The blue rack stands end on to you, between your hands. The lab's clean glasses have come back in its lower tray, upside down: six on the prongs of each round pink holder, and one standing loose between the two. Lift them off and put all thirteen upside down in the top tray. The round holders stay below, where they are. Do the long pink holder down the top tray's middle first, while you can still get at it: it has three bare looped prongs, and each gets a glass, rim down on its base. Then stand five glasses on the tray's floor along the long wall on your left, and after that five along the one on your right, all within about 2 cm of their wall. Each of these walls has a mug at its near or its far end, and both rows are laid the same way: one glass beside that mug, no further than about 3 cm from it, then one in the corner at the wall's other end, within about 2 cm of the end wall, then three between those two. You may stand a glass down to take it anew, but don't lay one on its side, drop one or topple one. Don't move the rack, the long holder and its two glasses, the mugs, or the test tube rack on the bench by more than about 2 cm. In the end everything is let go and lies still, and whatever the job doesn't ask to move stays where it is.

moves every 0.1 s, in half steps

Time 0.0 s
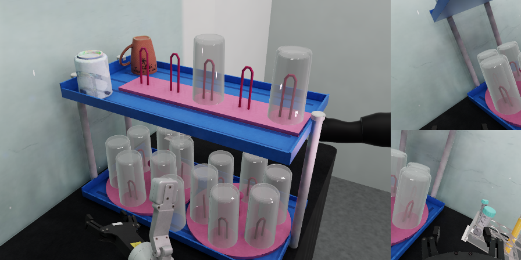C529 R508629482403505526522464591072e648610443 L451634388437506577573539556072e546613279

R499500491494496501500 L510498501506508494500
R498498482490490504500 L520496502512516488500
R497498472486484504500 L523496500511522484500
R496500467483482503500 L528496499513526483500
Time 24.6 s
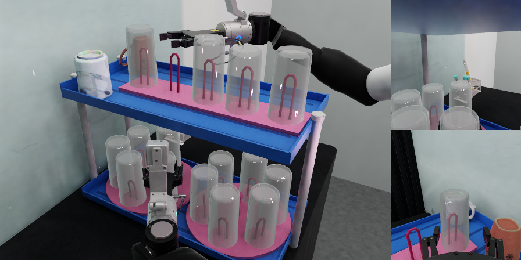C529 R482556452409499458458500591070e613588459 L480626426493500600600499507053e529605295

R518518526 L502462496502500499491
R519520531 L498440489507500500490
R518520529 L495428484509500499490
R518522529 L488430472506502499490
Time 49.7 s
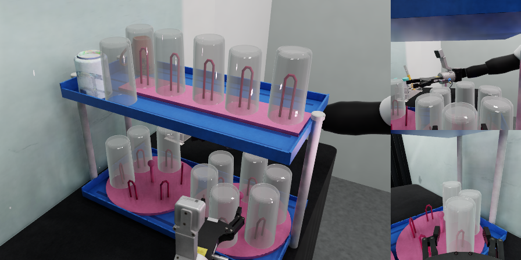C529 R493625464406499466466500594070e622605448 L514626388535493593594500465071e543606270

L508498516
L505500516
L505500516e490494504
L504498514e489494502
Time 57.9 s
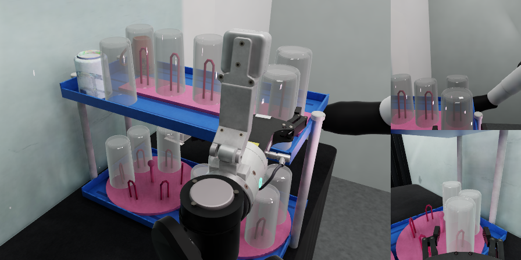C529 R493625464406499466466500594071e622605448 L530562369539496592592500461071e552586246

L505560471497486499500
L510562478499486498500
L512564485502486499500
L511568491500486500500
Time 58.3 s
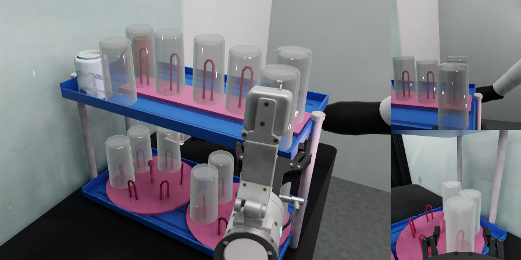C529 R493625464406499466466500594071e622605448 L531575365530497595595501470071e567594245

L511568498499486498500
L509566504501486497500
L510566508501486497500e549502496
L510566513501486497500e543500497
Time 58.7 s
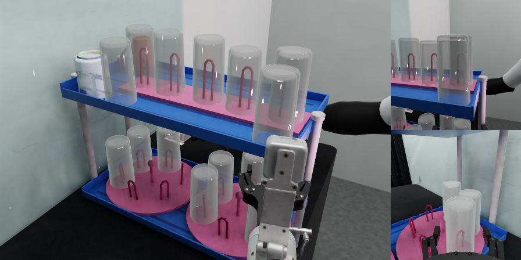C529 R493625464406499466466500594071e622605448 L533589366519498598598501481071e578596245

L511568514499486498500
L510566517499486498500
L509566518501486497500
L510566520501486497500
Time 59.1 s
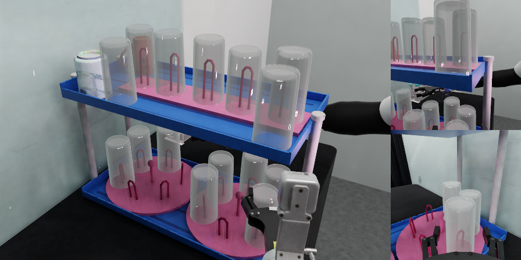C529 R493625464406499466466500594071e622605448 L534603369509498600600501491071e585598246

L508566521499486498500
L508562521499486498500
L506536513501492497500
L505528511501494497500
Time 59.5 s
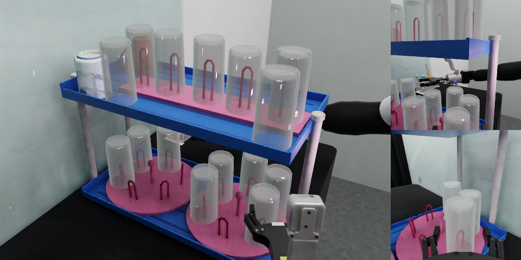C529 R493625464406499466466500594071e622605448 L536614373501499600600500499071e590601249

L501534513500492500500
L504534514500492500500
L502522511
L501516509502496499500
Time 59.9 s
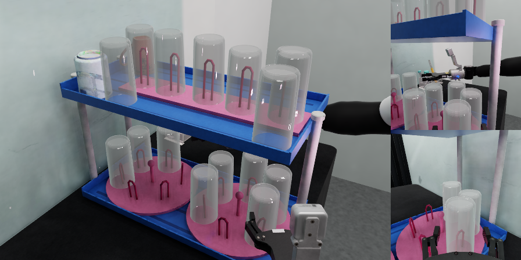C529 R493625464406499466466500594071e622605448 L537620375497500600600500503071e592603251

L500516507500494500500
L501516506
L500514504
L499512506500496500500
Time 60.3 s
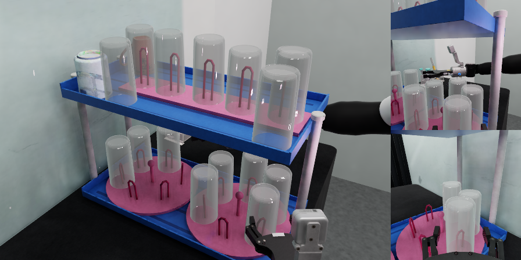C529 R493625464406499466466500594071e622605448 L537624376495500600600500505071e594604252

L499510506
L500512504502496499500
L499508503
hold
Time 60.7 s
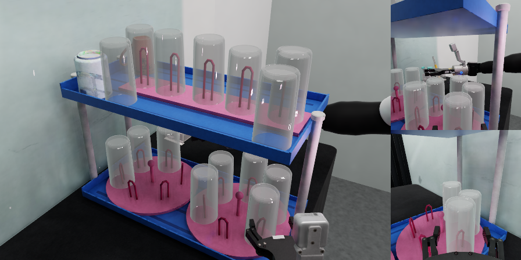C529 R493625464406499466466500594071e622605448 L537626377493500600600499507071e595605254

hold
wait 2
L498498515
L497500533
L496498543
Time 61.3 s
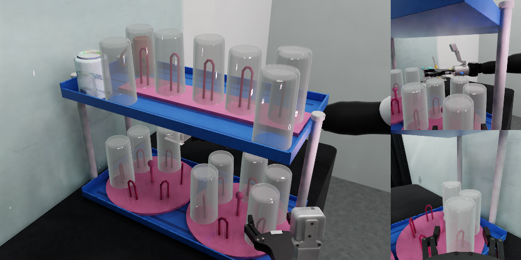C529 R493625464406499466466500594071e622605448 L537626381492500600600499508071e594607256

L495498541
L496498535
L499498524
L500498519
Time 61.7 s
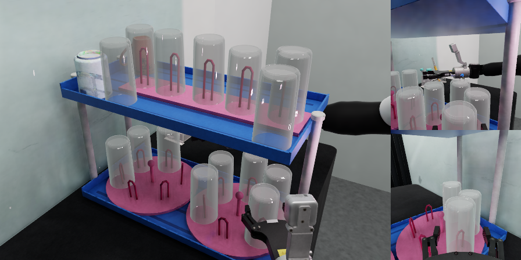C529 R493625464406499466466500594071e622605448 L536626387492500600600499508071e592611260

L499500517
L498500515
L498500515
L498500515
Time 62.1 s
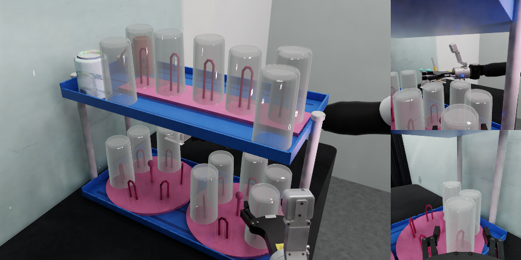C529 R493625464406499466466500594071e622605448 L536626391492500600600499508071e591613262

L498500515
L498500513
L500500507
hold
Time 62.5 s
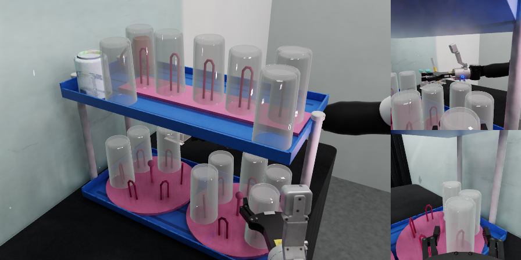C529 R493625464406499466466500594071e622605448 L536626393492500600600499508071e590614264

hold
hold
L500500500500500500472
L500500500500500500472
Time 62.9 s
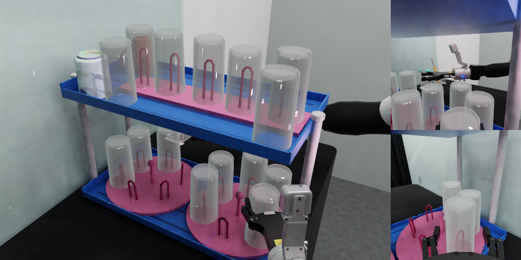C529 R493625464406499466466500594071e622605448 L536626393492500600600499508058e590614264

L500500500500500500482
L500500500500500500489
L497482499500500500489
L497464499500500500489
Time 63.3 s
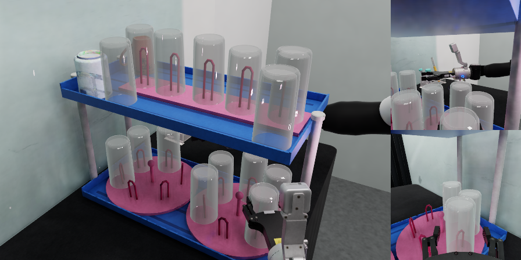C529 R493625464406499466466500594071e622605448 L536624393492501600600499508055e590614263

L491434494503500498490
L488420488506500494490
L474422481505498497490
L463430474
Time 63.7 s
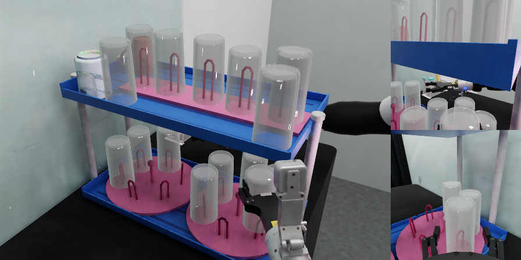C529 R493625464406499466466500594071e622605448 L531611390491499600599494508055e589613261

L452444468
L447452467
L466472479
L466476479502498503490
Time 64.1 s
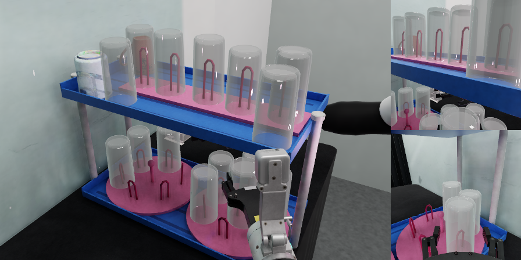C529 R493625464406499466466500594071e622605448 L523603384491498600599495509055e584612260

L454474472501498502490
L441468466e463488485
L444468466499498506490e460486485
L445468468497498507490
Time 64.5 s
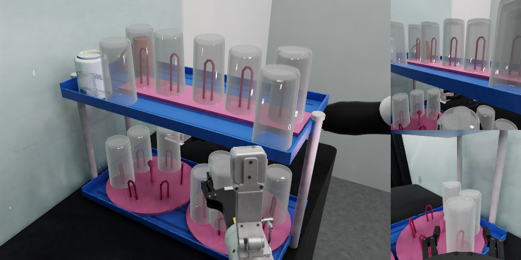C529 R493625464406499466466500594071e622605448 L512598378490499599599496510055e578610258

L443464469
L438448472
L433436475499498506490
L434416489500498507490
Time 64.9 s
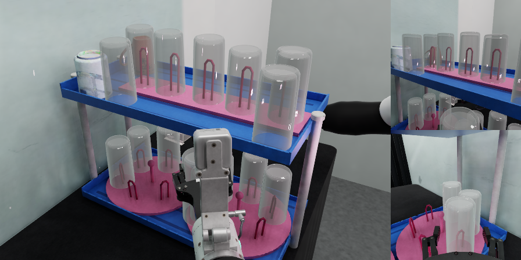C529 R493625464406499466466500594071e622605448 L500588373489500599599497511055e568608258

L438402498500498504490
L444390509
L449386517501498506490
L456388527501498506490
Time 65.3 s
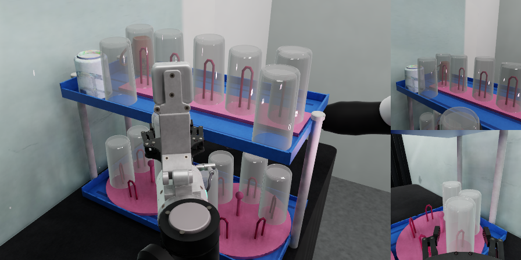C529 R493625464406499466466500594071e622605448 L488569375487501599599498513055e551604262

L460390534
L465398545500498504490e408456538
L465406554e413456546
L476430560
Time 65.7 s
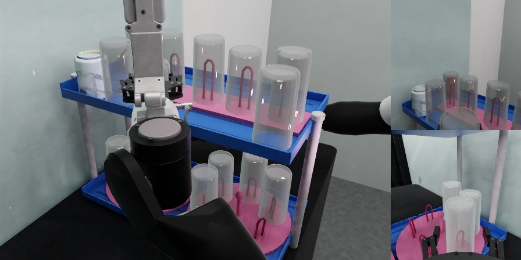C529 R493625464406499466466500594071e622605448 L480552385485501599599499515055e534598270

L483446560
L490466565
L492474566503500501490
L493484568
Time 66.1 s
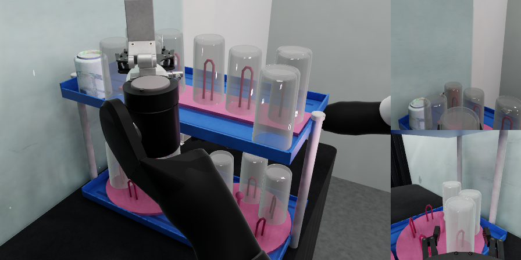C529 R493625464406499466466500594071e622605448 L477546398485501599599499515055e525595282

L494488570
L494498567503500501490
L496504559
L498504539
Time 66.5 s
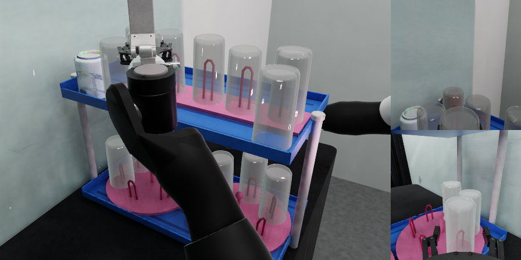C529 R493625464406499466466500594071e622605448 L476548411484501599599499516055e522595292

L497508525
L495514519
L497516518
L501516509
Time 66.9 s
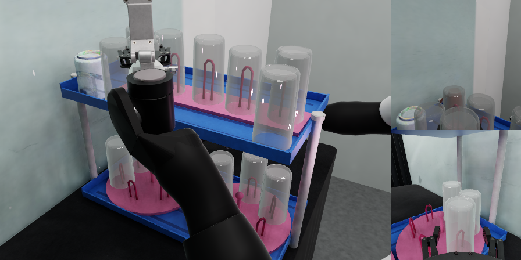C529 R493625464406499466466500594071e622605448 L475551415484500599599499516055e522596294

L501514502
L502514499
L502512499
L502512499
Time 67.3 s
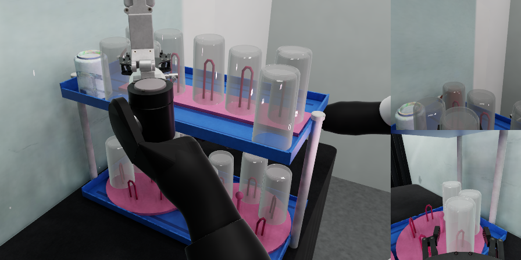C529 R493625464406499466466500594071e622605448 L475554415484500599599499516055e523597293

L502512499
L502510499
L502504499
L502504499
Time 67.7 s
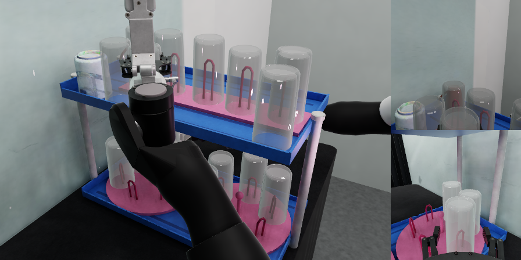C529 R493625464406499466466500594071e622605448 L475555415485499599599499515055e524598293

L502504499
L502504499
L500504500
L500504500
L500504500
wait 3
L500502500498498501518
L500502500498498501518
L500498500500500500513
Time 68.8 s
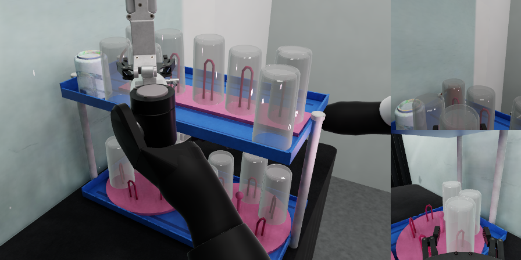C529 R493625464406499466466500594071e622605448 L475556415484501599599500516070e524598292

L500492500
L503492482
L506494464
L499508449
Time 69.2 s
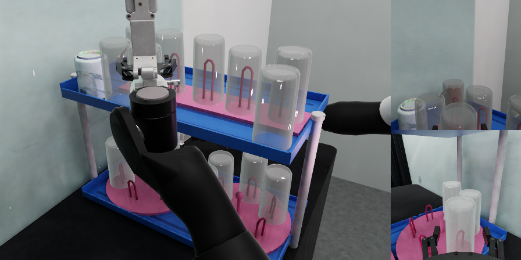C529 R493625464406499466466500594071e622605448 L476555410484500599599500516071e525598289

L494520440
L480534444500496500500
L471542452
L466552464499496498500
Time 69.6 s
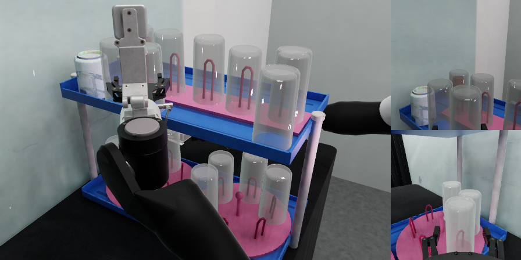C529 R493625464406499466466500594071e622605448 L472562400483499599599500517071e529599280

L459554469499494498500
L462556476499494498500
L461558482500494500500
L463560490500494500500
